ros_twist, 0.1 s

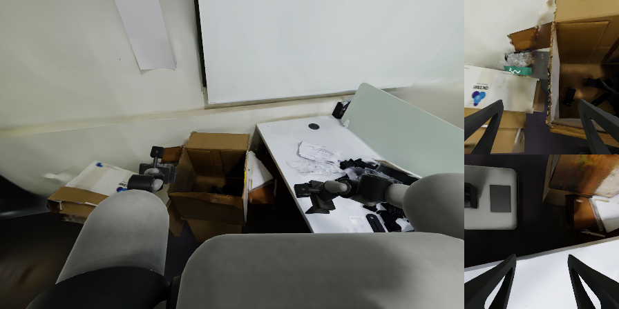R 371 -210 117, 9 35 -93, 99 2 10, 64. L 519 379 149, 75 12 -65, 0 -98 -19, 89. Base. Camera 60 65 702, 71 1 -71, 0 -100 -2

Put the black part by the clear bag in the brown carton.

right_twist: {linear: {x: -0.052, y: -0.131, z: 0.008}, angular: {x: -0.23, y: -0.08, z: 0.14}}
right_gripper: {position: 0.065}
left_twist: {linear: {x: 0.000, y: 0.000, z: 0.000}, angular: {x: 0.00, y: 0.00, z: 0.00}}
left_gripper: {position: 0.089}
cmd_vel: {linear: {x: 0.000, y: 0.000}, angular: {z: 0.00}}
